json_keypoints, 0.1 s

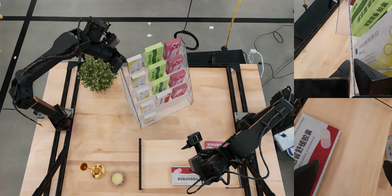R -184 -132 218, 3 56 -82, 90 35 27, 78. L 195 126 323, 15 -71 -69, -86 -44 27, 3. Camera -291 17 1058, 39 2 -92, 2 -100 -1
{"right": {"points": [-187.2, -200.2, 317.1, -227.9, -149.8, 204.8, -139.7, -115.1, 231.6]}, "left": {"points": [178.0, 211.5, 405.7, 185.6, 121.3, 326.1, 205.3, 131.3, 319.8]}}

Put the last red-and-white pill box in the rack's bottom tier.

{"right": {"points": [-220.9, -238.1, 306.5, -271.3, -166.0, 210.9, -173.0, -153.7, 220.2]}, "left": {"points": [178.3, 211.5, 405.8, 187.2, 122.1, 325.6, 204.3, 130.9, 320.2]}}
